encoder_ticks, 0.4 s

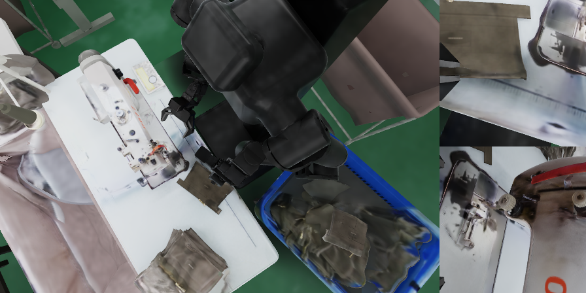R joints 45 -21 23 -135 -2 21 -13, 256 -84 79, 82 29 -50, 34 -94 0, 106. L joints 31 23 -29 -139 -80 56 -76, 206 159 43, 24 -15 -96, -92 -36 -17, 9. Camera 219 222 1050, -10 -15 -98, -84 54 0
2557,1808,2313,515,2027,2291,1904,106,2403,2309,1719,461,1139,2680,1189,9

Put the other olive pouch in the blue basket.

2557,1808,2313,515,2027,2291,1904,107,2440,2334,1872,429,1253,2641,1162,0
